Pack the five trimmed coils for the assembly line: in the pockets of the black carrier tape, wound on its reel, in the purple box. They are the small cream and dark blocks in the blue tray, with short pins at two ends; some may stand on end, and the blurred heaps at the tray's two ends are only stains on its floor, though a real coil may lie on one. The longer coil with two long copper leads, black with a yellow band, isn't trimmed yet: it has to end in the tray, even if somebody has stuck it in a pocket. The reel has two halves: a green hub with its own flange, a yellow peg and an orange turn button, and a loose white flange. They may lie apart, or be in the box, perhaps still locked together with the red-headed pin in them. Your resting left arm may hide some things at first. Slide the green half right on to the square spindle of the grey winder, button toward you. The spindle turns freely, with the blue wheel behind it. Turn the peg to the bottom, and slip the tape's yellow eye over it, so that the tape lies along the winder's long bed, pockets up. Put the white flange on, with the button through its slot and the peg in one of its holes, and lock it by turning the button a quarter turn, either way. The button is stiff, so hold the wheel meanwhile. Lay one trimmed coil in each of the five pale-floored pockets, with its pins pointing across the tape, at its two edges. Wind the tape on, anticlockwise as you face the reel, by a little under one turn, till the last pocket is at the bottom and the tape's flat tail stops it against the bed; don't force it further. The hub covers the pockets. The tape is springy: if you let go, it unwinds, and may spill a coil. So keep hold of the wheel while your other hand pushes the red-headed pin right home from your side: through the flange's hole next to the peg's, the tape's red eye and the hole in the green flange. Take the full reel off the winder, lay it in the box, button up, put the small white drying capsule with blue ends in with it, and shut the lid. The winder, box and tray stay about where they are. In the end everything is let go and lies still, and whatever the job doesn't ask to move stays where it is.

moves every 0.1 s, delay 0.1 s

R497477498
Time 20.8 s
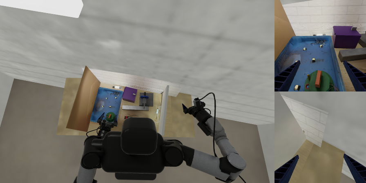C573 R600786316473560575594498535104e612696211 L440815297519527595598501480103e418753179

R494453496
R492444496
R492445495
R487455497500495497500
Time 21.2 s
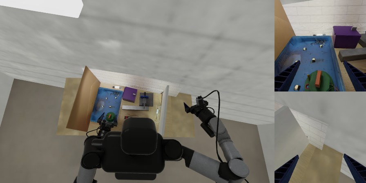C573 R597766314473560575594499534104e607687207 L440815297519527595598501480103e418753179

R484464500500492495500
R484479502500491495460
R486490503500492495460
R486495503500492495460
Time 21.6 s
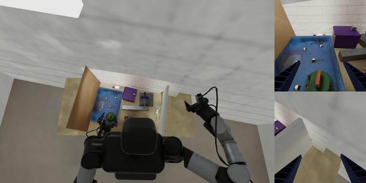C573 R591756315469562572589493544071e604680206 L440815297519527595598501480103e418753179

R486495503500492496466
R485497503500491496478
R486498503500491495492
R486498504500491495500
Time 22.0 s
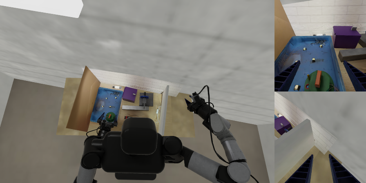C573 R586754316465564568582487555037e605680208 L440815297519527595598501480103e418753179

R486499504500491495500
R491499502500495497500
R492499502500495497500
R488500502501493496500
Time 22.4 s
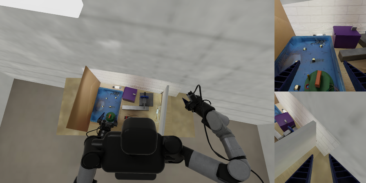C573 R581754317462566565576482563037e606679211 L440815297519527595598501480103e418753179

R486500504501491496500
R485500504500491496500
R486499504501491495500
R486499504501491495500
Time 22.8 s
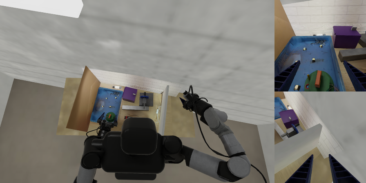C573 R575753319458568560566477571037e607680215 L440815297519527595598501480103e418753179

R485500503501491495500
R487500504501492495500
R486501503501491496500
R486502503501491496500e506510510
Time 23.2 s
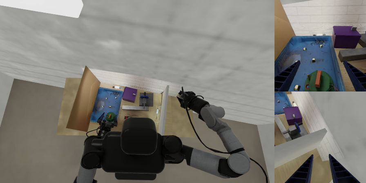C573 R569754321455570556555472579037e608681219 L440815297519527595598501480103e418753179

R487501504502491495500e506511510
R486500504502491496500
R486501504502491496500
R487502504502491495500
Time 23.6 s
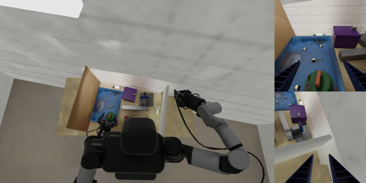C573 R564755322453572551542467584037e610684224 L440815297519527595598501480103e418753179

R487502504502491495500
R488501504501492496500
R488502504502492496500
R487502504503491495500
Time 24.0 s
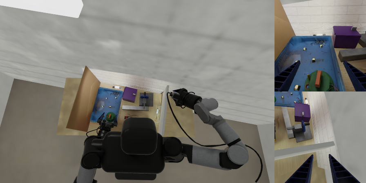C573 R559756324452574547529463588037e611685229 L440815297519527595598501480103e418753179

R486503504502490495500
R488503503501491496500
R489503504502492496500
R488504504503491495500
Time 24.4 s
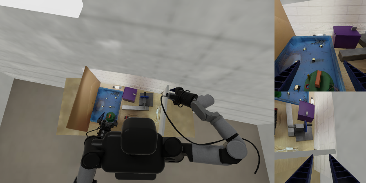C573 R554757325451576543515459590037e611687235 L440815297519527595598501480103e418753179

R486504504503490495500
R489503503502492496500
R490504504502492496500
R489505504502491496500
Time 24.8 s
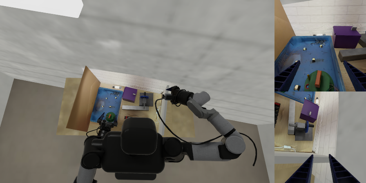C573 R549759327451578539501456590037e611689240 L440815297519527595598501480103e418753179

R488506504502490495500
R491504503502492496500
R490505503502492496500
R490507504502491495500
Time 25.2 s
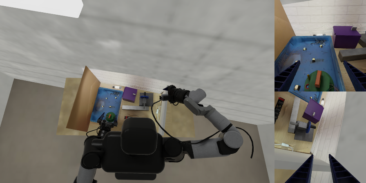C573 R545762328451580535486454588037e611690246 L440815297519527595598501480103e418753179

R488507504502490496500e494498516
R491505504502492497500e495496512
R492506504502493496500
R490508503502491495500
